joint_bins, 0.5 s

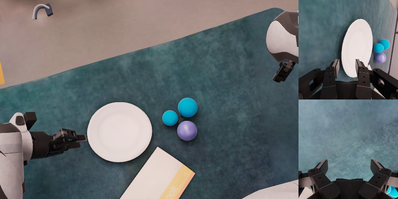R joints -8 -19 -27 -151 -12 133 70, 339 -479 203, 0 0 -100, -64 77 0, 84. L joints 5 15 -1 -146 -71 126 21, 396 133 61, -1 -77 -64, 0 -64 77, 34. Camera 41 44 988, 40 -16 -90, -37 -93 0

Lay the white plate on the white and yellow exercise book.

128 128 128 128 128 128 128 253 123 141 123 133 114 135 136 101
